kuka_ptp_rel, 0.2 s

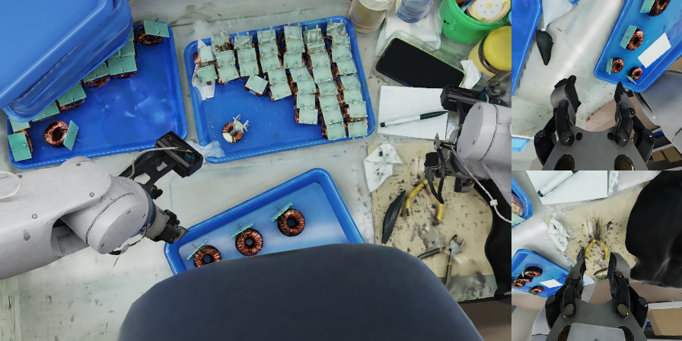R joints -71 -30 64 -109 -31 49 86, 318 -337 87, 0 1 -100, -31 -95 -1, 41. L joints -7 -40 25 -122 -4 22 -53, 287 137 146, 1 -18 -98, -71 -70 13, 64. Camera 187 4 1034, 18 -2 -98, -11 -99 0

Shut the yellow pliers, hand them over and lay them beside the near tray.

R: PTP_REL {A1 0.36, A2 0.33, A3 -0.48, A4 -0.12, A5 0.46, A6 0.09, A7 -0.48}
R: GRIP(39.7)
L: PTP_REL {A1 0.02, A2 -0.20, A3 0.09, A4 0.00, A5 0.16, A6 0.05, A7 -0.15}
L: GRIP(64.2)
